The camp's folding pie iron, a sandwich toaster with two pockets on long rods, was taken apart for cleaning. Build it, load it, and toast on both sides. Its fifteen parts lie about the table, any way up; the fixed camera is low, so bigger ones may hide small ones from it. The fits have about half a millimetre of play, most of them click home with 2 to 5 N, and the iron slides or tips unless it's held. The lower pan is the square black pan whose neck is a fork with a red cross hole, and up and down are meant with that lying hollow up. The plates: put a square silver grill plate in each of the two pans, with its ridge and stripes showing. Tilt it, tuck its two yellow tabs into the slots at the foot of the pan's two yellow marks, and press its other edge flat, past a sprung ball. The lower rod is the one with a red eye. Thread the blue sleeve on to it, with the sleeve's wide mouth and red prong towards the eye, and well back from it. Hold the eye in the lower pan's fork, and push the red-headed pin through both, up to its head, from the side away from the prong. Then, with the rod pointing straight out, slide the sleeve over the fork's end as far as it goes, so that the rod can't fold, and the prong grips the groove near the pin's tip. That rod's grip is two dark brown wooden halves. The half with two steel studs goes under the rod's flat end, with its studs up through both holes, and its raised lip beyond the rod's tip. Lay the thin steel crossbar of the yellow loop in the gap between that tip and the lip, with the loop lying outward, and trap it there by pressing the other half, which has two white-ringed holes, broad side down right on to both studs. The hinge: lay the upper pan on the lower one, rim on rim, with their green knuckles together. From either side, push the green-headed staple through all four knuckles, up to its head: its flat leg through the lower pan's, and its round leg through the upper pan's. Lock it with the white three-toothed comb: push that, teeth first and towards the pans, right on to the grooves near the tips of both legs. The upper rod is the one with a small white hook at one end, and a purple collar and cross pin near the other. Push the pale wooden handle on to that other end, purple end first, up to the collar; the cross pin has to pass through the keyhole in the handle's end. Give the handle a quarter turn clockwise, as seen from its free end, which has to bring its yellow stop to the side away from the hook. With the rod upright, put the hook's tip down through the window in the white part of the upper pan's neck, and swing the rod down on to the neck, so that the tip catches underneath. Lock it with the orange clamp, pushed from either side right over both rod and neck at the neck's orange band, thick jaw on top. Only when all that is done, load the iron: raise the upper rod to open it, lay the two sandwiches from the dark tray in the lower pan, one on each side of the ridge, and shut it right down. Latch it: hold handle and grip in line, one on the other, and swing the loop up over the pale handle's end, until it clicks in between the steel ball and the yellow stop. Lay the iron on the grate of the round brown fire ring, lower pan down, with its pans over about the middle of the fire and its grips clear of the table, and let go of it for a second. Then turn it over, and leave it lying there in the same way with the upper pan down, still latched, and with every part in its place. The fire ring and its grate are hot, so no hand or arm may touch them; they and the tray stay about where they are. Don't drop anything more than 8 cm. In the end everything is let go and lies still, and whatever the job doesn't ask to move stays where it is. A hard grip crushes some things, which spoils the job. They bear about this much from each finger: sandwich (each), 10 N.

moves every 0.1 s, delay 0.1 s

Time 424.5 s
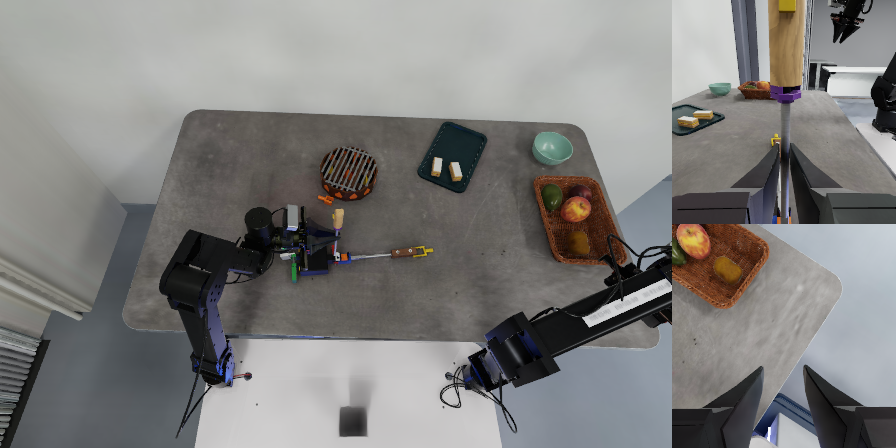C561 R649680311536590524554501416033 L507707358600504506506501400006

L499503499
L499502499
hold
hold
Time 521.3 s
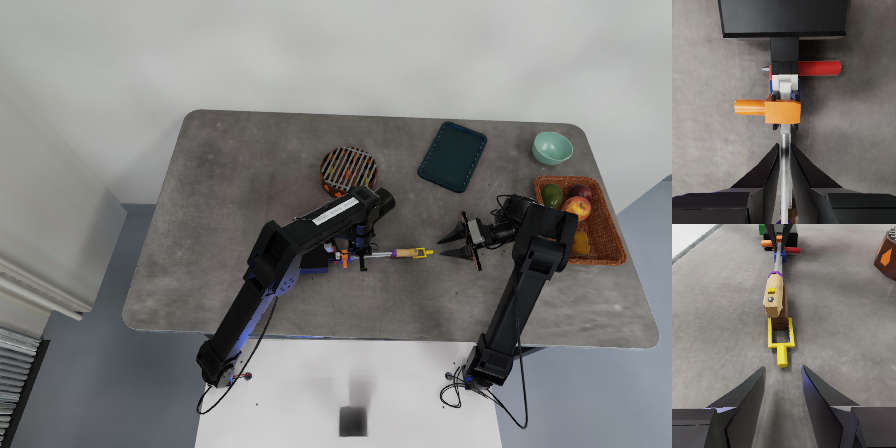C561 R578741366414550493492500600030 L520739360502600498496502600006

L497508498500500504494
L497507499500500503494
L497506499
L498506499
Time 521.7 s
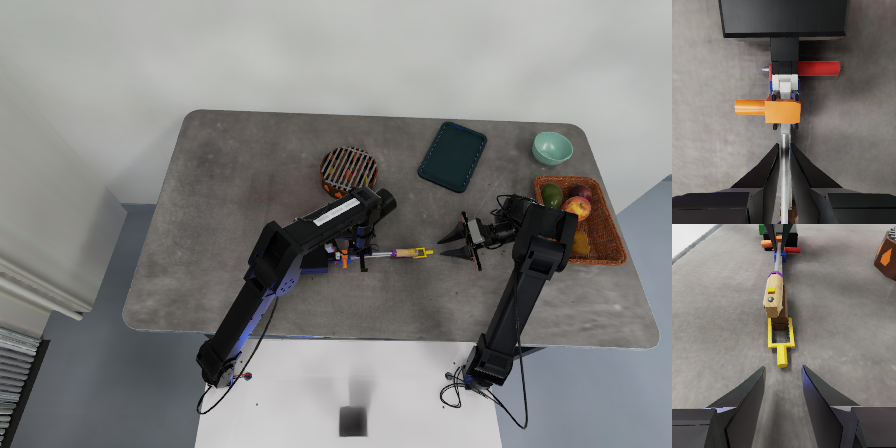C561 R578741366414550493492500600030 L520739360501600499496501600006

L498506499
L498505499
L498505499
L498505499
L498505499
L498505499
L498505499
L498505499
L498505499
R501500498 L499503500500500501514
R502501496501499500500 L500500500500500500500
R502501496 L500500500499500500512
R501500498 L498495501
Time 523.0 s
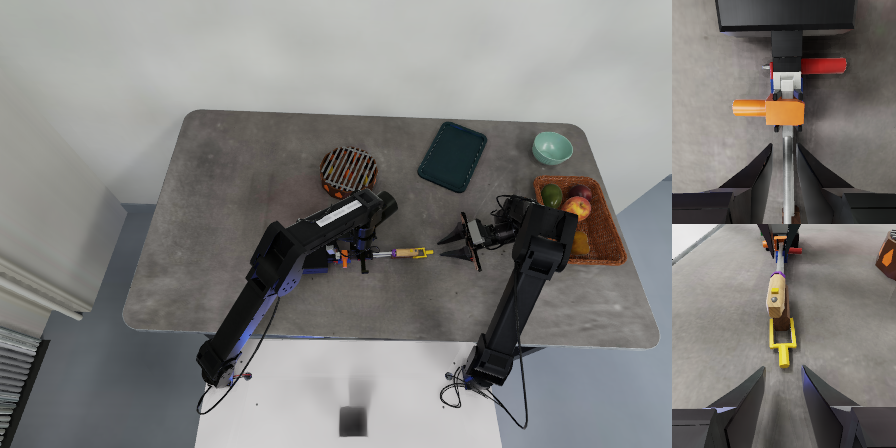C561 R578741365414550493491499600030 L521741359500600499497501600018

L497494502
L496495501
L496495501
L498486502500502499500
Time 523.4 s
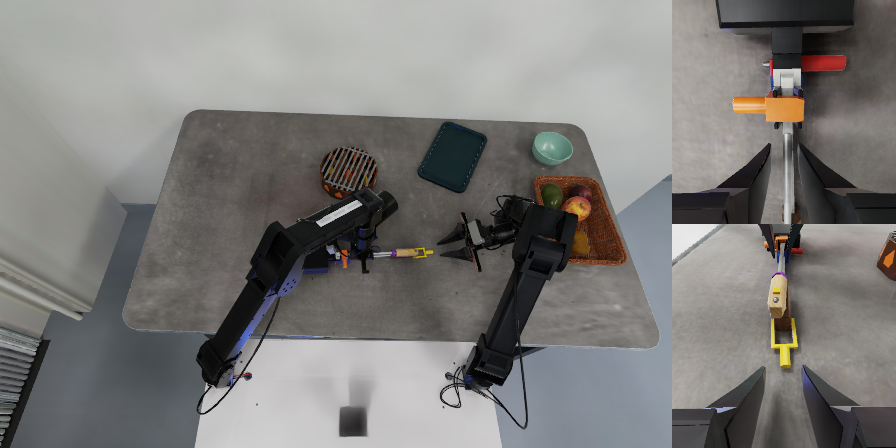C561 R578741365414550493491499600030 L521741359501600499497501600020

L500478503501506498500
L503478502501512496500
L504482501501516495500
L505487502502519495534
